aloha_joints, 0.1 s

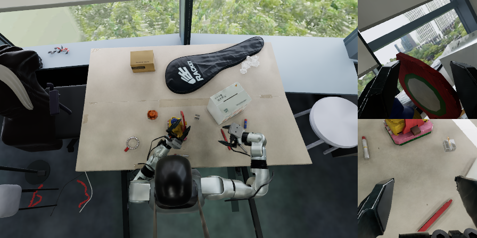R joints 5 -74 -21 -1 41 15 77, 233 -234 126, 33 75 -58, 91 -41 -2, 68. L joints -15 14 -32 -29 19 4 -4, 275 -51 190, 66 -68 33, -46 -71 -54, 53. Camera 3 -15 1039, 33 -2 -94, -6 -100 0
[-0.263, 0.250, -0.551, -0.503, 0.336, 0.065, -0.067, 0.65, 0.084, -1.284, -0.372, -0.025, 0.709, 0.267, 1.342, 0.83]

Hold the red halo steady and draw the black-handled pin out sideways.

[-0.263, 0.250, -0.551, -0.503, 0.336, 0.065, -0.067, 0.66, -0.125, -1.291, -0.192, -0.027, 0.712, 0.266, 1.367, 0.85]
